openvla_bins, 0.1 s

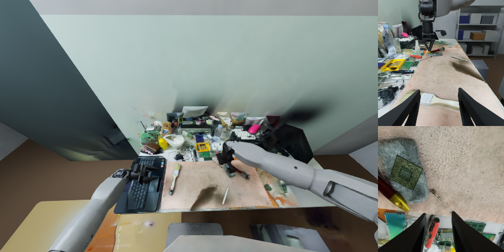R 237 266 762, 0 70 71, -98 16 -15, 33. L -199 291 651, 100 -4 4, 5 72 -69, 50. Base. Camera 801, 0 -69 -72

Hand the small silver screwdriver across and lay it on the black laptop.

121 132 129 126 121 122 76 128 128 128 128 128 128 139 128 128 128
